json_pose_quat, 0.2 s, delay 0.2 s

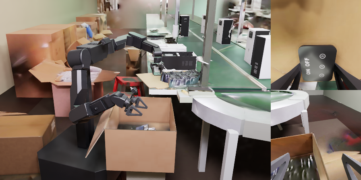R 488 -346 25, 94 2 -34, 2 -100 1, 99. L 350 440 16, 0 -1 -100, -87 -49 0, 61. Camera 902 -1604 631, -32 88 -34, 94 34 0
{"right": {"position": [0.488, -0.346, 0.025], "rotation": [0.002, -0.818, -0.010, -0.575], "gripper": 0.099}, "left": {"position": [0.350, 0.440, 0.016], "rotation": [0.003, 0.864, -0.503, 0.003], "gripper": 0.061}}

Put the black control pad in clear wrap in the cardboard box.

{"left": {"position": [0.345, 0.395, 0.051], "rotation": [0.002, 0.865, -0.502, -0.004], "gripper": 0.046}}
